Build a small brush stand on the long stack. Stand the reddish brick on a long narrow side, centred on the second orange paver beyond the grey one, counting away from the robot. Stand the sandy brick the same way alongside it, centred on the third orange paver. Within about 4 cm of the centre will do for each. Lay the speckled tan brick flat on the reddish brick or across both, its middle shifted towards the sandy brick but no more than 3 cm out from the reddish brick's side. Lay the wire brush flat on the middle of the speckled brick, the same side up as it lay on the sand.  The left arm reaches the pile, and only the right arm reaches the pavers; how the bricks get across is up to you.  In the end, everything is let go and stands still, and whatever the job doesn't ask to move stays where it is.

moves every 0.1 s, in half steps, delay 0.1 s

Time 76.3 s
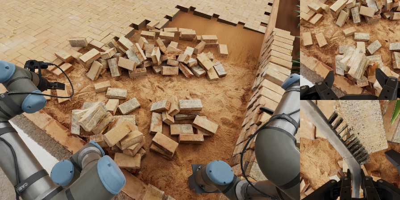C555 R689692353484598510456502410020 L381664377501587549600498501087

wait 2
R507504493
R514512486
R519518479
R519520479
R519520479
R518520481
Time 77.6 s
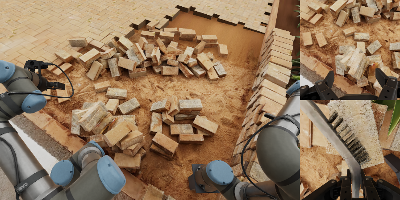C555 R696698345484598510456502410020 L381664377501587549600498501087

R517520479
R517520479
R518520481
R520520481
R519520479
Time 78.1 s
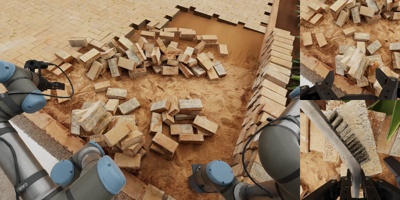C555 R700702341484598510456502410020 L381664377501587549600498501087

R519520479
R517518479
R511520488
R503522495
R500520500
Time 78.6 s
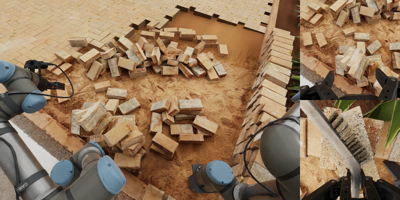C555 R704706337484598510456502410020 L381664377501587549600498501087

R500516500
R500512500
R500510500
R500506500500498500533
R500504500500498500533
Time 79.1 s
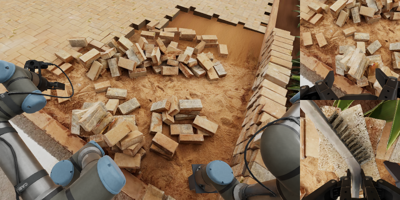C555 R704708337484598510456502410020 L381664377501587549600498501087

R500504500500500500533
R500504500498500502523
R500502500498500502511
hold
hold
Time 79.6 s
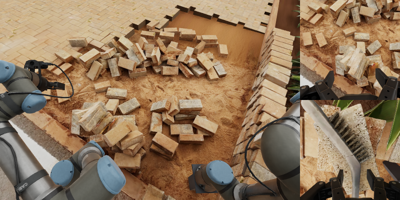C555 R704709337483598510456502410053 L381664377501587549600498501087

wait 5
R500488502500500500509
R500476502500500500509
R500452500500500500526
R500434500502500498517
R500410500502500498525
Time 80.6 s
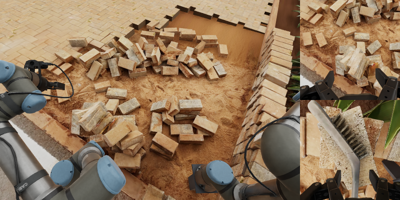C555 R704702337484598510456502410075 L381664377501587549600498501087

R500398500500500500513
R500400500500500500509
R500412500
R500450500
R500478500
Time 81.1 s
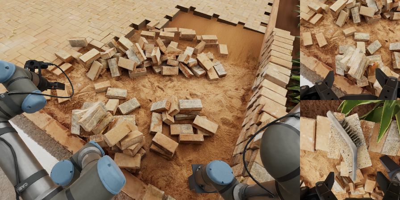C555 R704681337484598510456502410088 L381664377501587549600498501087

hold
hold
hold
hold
hold
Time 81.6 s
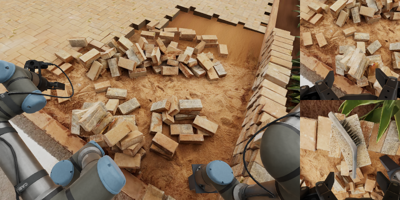C555 R704681337484598510456502410088 L381664377501587549600498501087

hold
hold
hold
hold
hold
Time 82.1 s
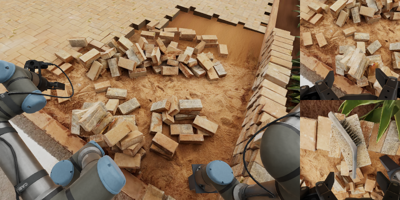C555 R704681337484598510456502410088 L381664377501587549600498501087

hold
hold
hold
hold
hold
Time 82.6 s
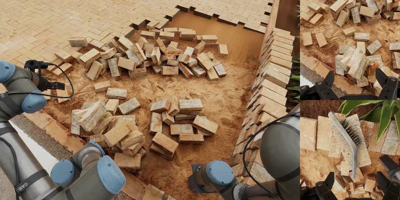C555 R704681337484598510456502410088 L381664377501587549600498501087

done
